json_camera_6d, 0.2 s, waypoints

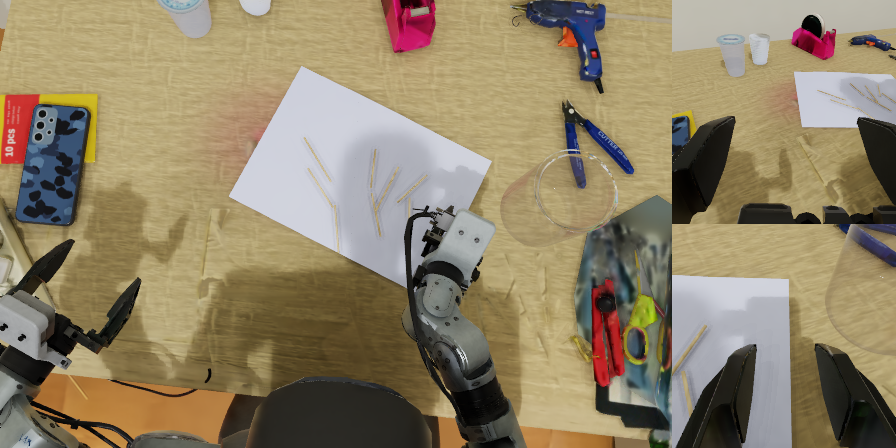R 174 -6 820, 37 -66 66, 89 45 -5, 36. L -256 48 658, 49 -79 38, 87 49 -10, 82. Camera 844, 2 -16 -99
{"right": {"position": [0.174, -0.006, 0.820], "rotation": [0.266, -0.602, -0.753, 0.890, 0.454, -0.049], "gripper": 0.036}, "left": {"position": [-0.256, 0.048, 0.658], "rotation": [0.107, -0.374, -0.921, 0.866, 0.490, -0.098], "gripper": 0.082}}

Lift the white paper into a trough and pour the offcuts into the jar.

{"right": {"position": [0.174, -0.006, 0.820], "rotation": [0.266, -0.602, -0.753, 0.890, 0.454, -0.049], "gripper": 0.037}, "left": {"position": [-0.241, 0.016, 0.666], "rotation": [0.070, -0.352, -0.933, 0.845, 0.518, -0.132], "gripper": 0.082}}
